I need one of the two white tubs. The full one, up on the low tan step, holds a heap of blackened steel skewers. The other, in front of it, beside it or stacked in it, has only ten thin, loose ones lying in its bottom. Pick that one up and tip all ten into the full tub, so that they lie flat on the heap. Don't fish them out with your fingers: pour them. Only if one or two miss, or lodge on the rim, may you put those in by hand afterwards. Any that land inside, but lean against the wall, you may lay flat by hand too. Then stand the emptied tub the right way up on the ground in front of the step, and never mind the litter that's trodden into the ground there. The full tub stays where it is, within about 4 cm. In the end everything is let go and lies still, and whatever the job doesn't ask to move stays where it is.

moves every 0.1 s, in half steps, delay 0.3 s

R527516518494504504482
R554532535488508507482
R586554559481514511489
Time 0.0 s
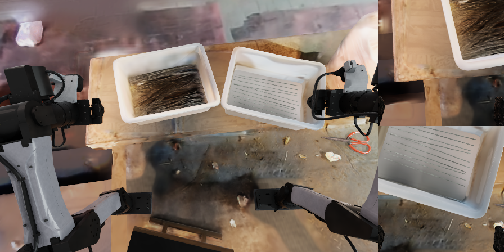C571 R599634311499588548600500501094 L421633303499588548600498505094

R597560576481512513500
R598560584485512515500
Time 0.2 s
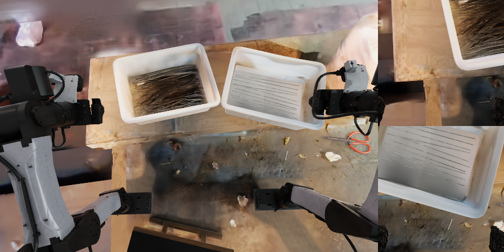C571 R601636312500589546600501499082 L421633303499588548600498505094

R598562586487510515500
R590570584487510517500
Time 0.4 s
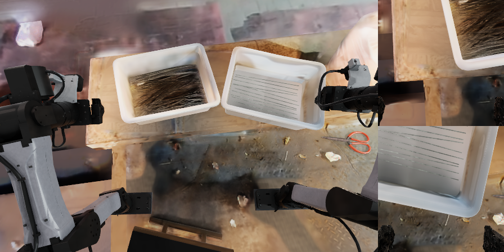C571 R609643316499593537600504492077 L421633303499588548600498505094

R586576583487512517500
R565582570487510515500
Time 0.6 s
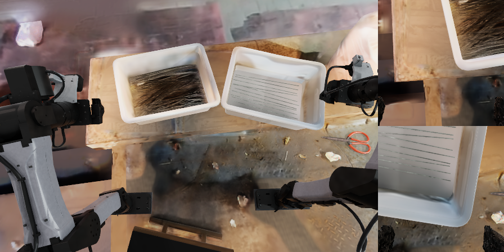C571 R620651324497596529598508484077 L421633303499588548600498505094

R548580557487510515500
R525570540493506510500
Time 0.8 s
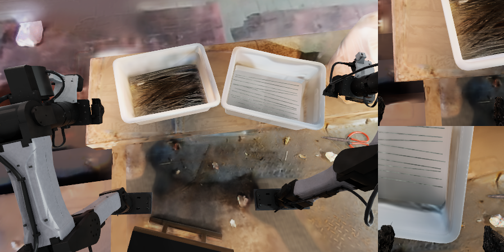C571 R626657329495597525598510481077 L421633303499588548600498505094

R514558533500506506500
R505532520504504504500
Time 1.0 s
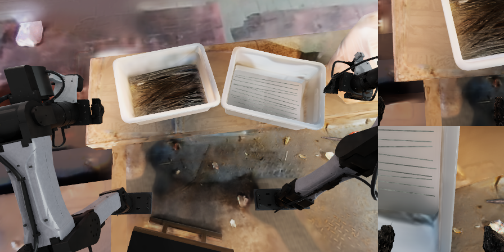C571 R632665334493598520597512478077 L421633303499588548600498505094

R501518512504504504500
R499506510504502504500
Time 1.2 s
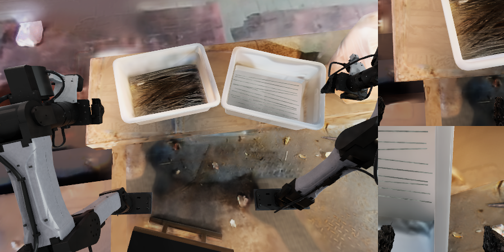C571 R634671337491598517596513476077 L421633303499588548600498505094

R496504504
R494504500500502506500
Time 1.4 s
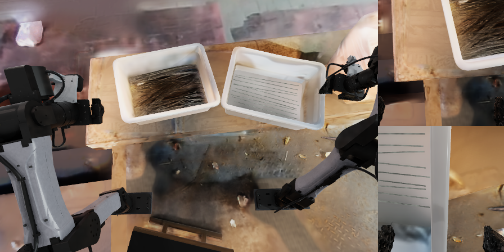C571 R635674338491598518596513475077 L421633303499588548600498505094

R494502500500502506500
R494502500
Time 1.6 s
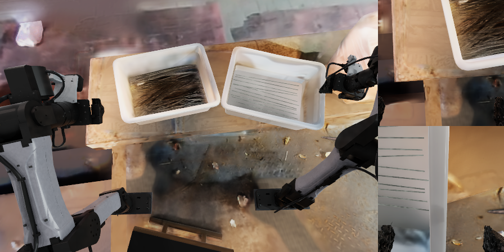C571 R635674339492598519596513475077 L421633303499588548600498505094

R496502498
hold
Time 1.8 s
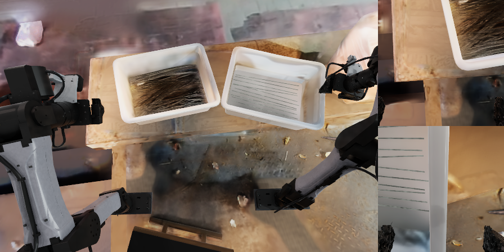C571 R635674339492598519596513475077 L421633303499588548600498505094

hold
hold
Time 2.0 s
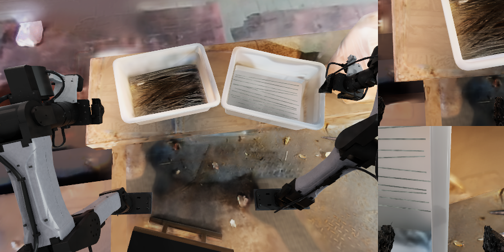C571 R635674339491598519596514475077 L421633303499588548600498505094

hold
hold
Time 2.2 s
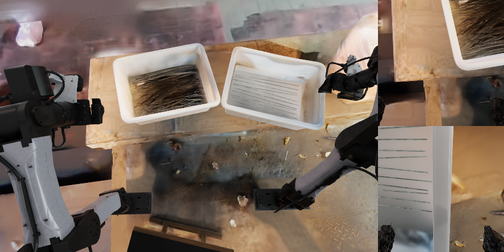C571 R634674339490598520596515475077 L421633303499588548600498505094

hold
hold
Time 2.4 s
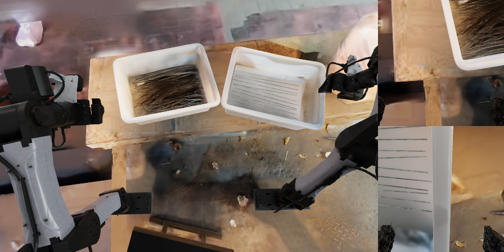C571 R634674339490598520596515475077 L421633303499588548600498505094

R498518502
R496536506
R497552512
R497558522
R500554530506498496500
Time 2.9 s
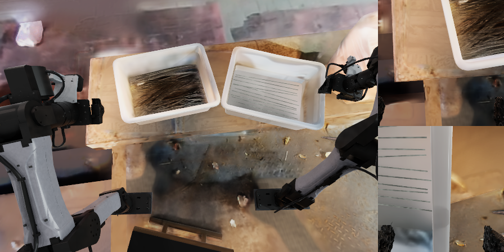C571 R634676338489598518595515474077 L421633303499588548600498505094

R500552532508498495500
R500544534508498495500
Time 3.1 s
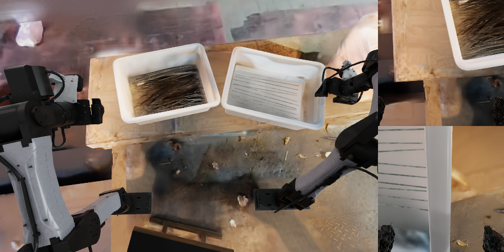C571 R634682337488598516595516473077 L421633303499588548600498505094

R496542530506498496500
R496528526506498496500
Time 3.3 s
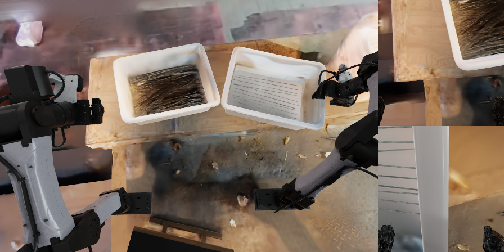C571 R634685338488598516595516473077 L421633303499588548600498505094

R495514522504496498500
R497506518
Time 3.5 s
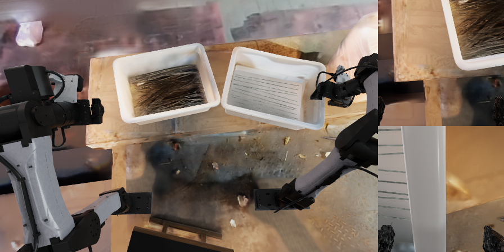C571 R634690339489598517595516473077 L421633303499588548600498505094

R497502516
R497500516504496498490
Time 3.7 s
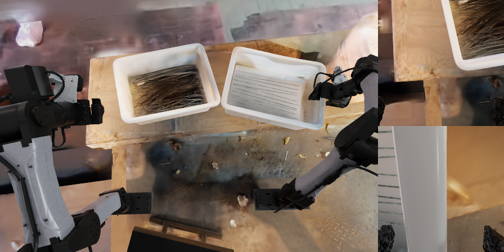C571 R634691340489598517595516473077 L421633303499588548600498505094

R497498516504496498490
R497498516504498498480
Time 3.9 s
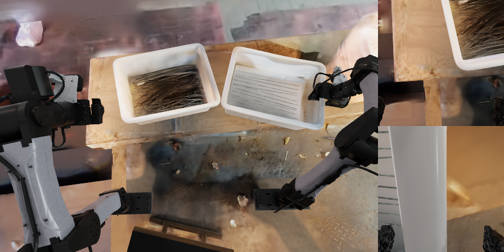C571 R634691340489598517595516473077 L421633303499588548600498505094

R499496514504498498485
R501494510504498498460
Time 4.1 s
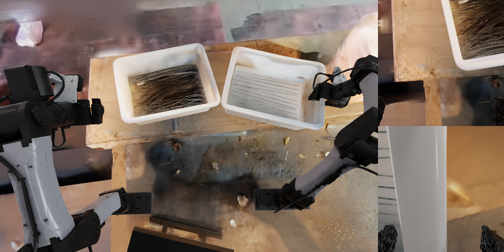C571 R634692340489598517595516473070 L421633303499588548600498505094

R504492506504500498460
R502492504502500498462
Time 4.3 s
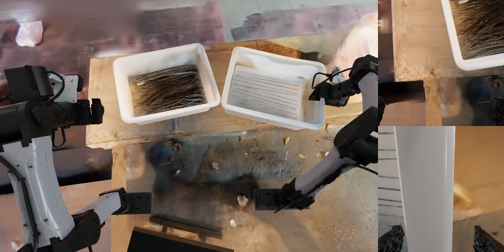C571 R633692341489598517595516474057 L421633303499588548600498505094

R502492502502500498482
R508490497500502496490
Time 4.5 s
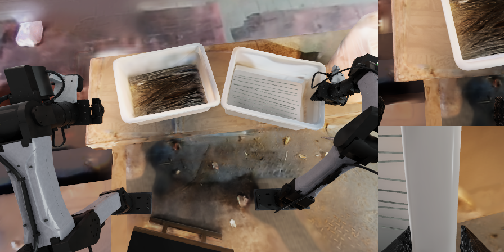C571 R633692342489598518595516474019 L421633303499588548600498505094

R508488497500502496490
R508472497500502502490
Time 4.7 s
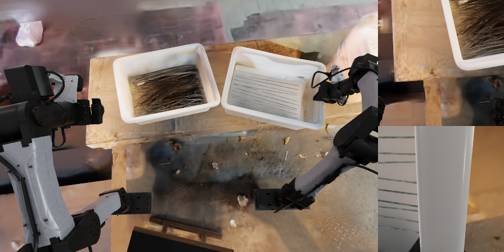C571 R632692342488597519595517475012 L421633303499588548600498505094

R508454497503502508490
R508430495507502510490
R504414494511502511490
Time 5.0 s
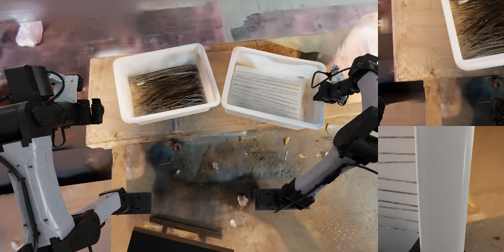C571 R632692342487597519595517475012 L421633303499588548600498505094

R497404492515502513490
R486400493517502515490
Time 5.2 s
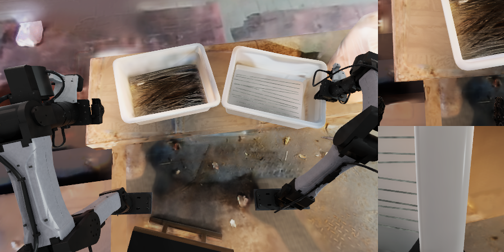C571 R633690343488597519596516476012 L421633303499588548600498505094

R469420492513500519490
R459436491511498521490
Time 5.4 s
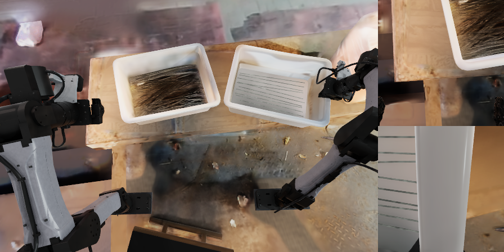C571 R637686343491598520596514475012 L421633303499588548600498505094

R457446491511498521490
R460450495513498521490
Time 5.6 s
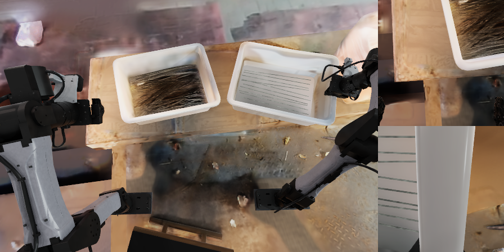C571 R639682344494597521596512474012 L421633303499588548600498505094

R460450497513498521490
R462450498515498521490
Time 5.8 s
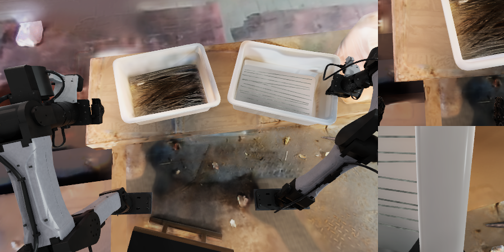C571 R639681343493598521596512474012 L421633303499588548600498505094

R462450500515498519490
R464450504517498519490
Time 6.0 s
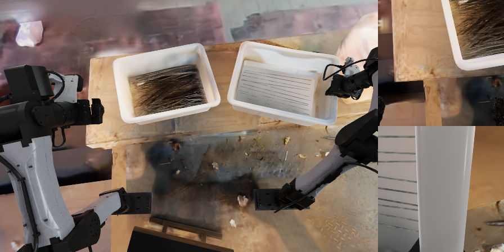C571 R639681343493598520596512474012 L421633303499588548600498505094

R469452510517498517490
R473462514517498515490
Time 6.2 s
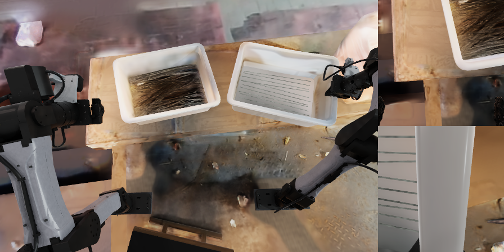C571 R638681342492598519595513473012 L421633303499588548600498505094

R479480515513498513490
R483498511507498512490
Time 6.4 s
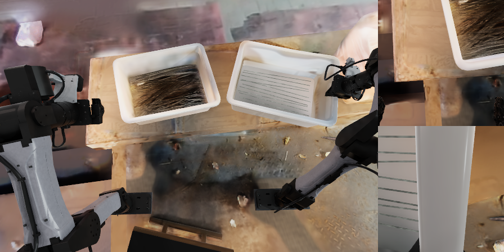C571 R637678341490597520595515474012 L421633303499588548600498505094

R491508509503498508490
R496510504
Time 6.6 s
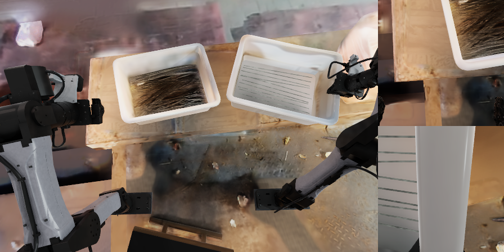C571 R636674342488596524595518475012 L421633303499588548600498505094

R498512504
R500512502
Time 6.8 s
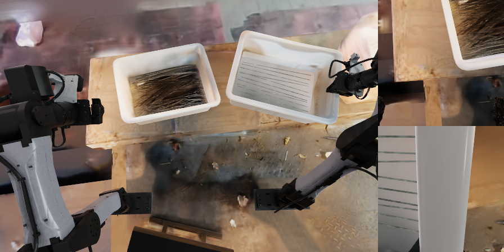C571 R634673342485595527595522476012 L421633303499588548600498505094

R502512502
R502512502
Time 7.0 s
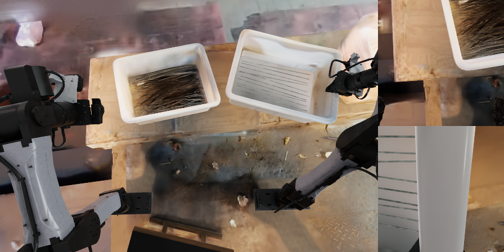C571 R634673342484595527594522476012 L421633303499588548600498505094

R502512502
R502512502
R502510502
R502512502
R500510502
R502482500502500500490 L500500500500500500481
R504454498508502497490 L500500500500500500481
R506408498518502495490 L500500500500500500490
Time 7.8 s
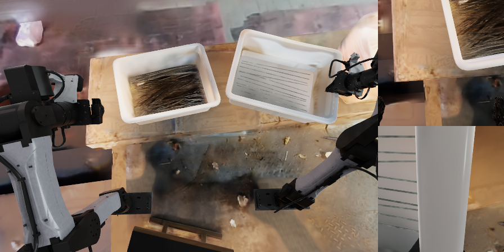C571 R634673343484595527594522476012 L421633303499588548600498505094

R504368496526502494490
R493336490532502492490
